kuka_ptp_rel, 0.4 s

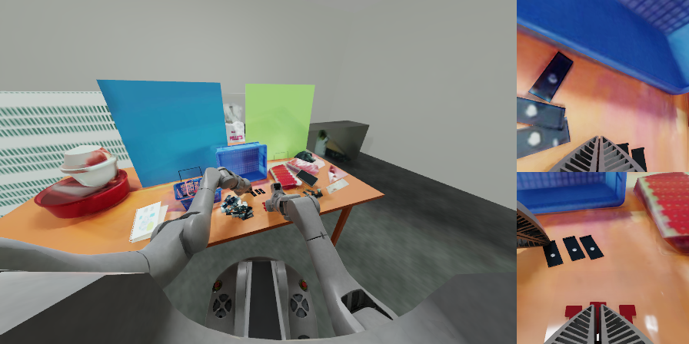R joints -79 5 -16 -108 1 -64 -7, 393 -47 27, 77 15 -63, 20 -98 1, 3. L joints 48 -9 -11 -60 -48 50 29, 517 68 16, 64 -31 -70, 32 -72 62, 0. Base. Camera -238 23 588, 87 -1 -50, 0 -100 1

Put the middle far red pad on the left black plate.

R: PTP_REL {A1 1.21, A2 0.43, A3 0.00, A4 -0.48, A5 0.00, A6 -1.57, A7 -0.10}
R: GRIP(2.1)
